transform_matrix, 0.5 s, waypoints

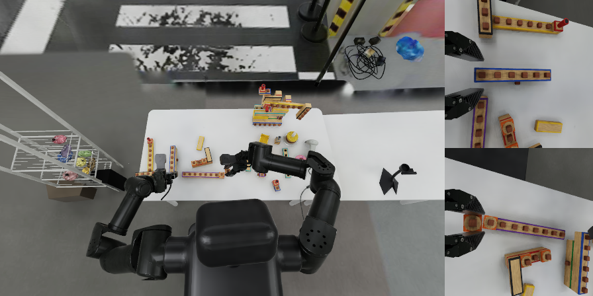R 393 -3 100, -5 44 -89, 99 12 0, 30. L 387 323 101, 44 2 -90, 2 -100 -1, 49. Camera 47 22 1337, 37 0 -93, -2 -100 -1
right matrix: -0.104 0.993 -0.052 0.393 0.888 0.116 0.444 -0.003 0.447 0.000 -0.895 0.100; gripper: 0.030
left matrix: 0.899 0.022 0.436 0.387 0.015 -1.000 0.019 0.323 0.437 -0.011 -0.900 0.101; gripper: 0.049

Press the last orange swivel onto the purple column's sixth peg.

right matrix: -0.010 1.000 -0.007 0.391 0.890 0.013 0.455 0.070 0.455 -0.002 -0.890 0.102; gripper: 0.000
left matrix: 0.895 0.023 0.446 0.382 0.017 -1.000 0.017 0.323 0.446 -0.008 -0.895 0.094; gripper: 0.050
